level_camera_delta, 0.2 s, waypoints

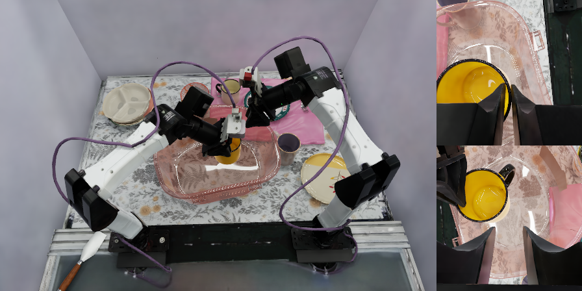R 70 665 489, -81 59 6, 13 8 99, 32. L 13 717 405, 78 63 -5, -7 1 -100, 6. Camera 982, -2 86 51, 100 2 0

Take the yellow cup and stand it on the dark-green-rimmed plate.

R500500500500500500499 L500500500500500500494
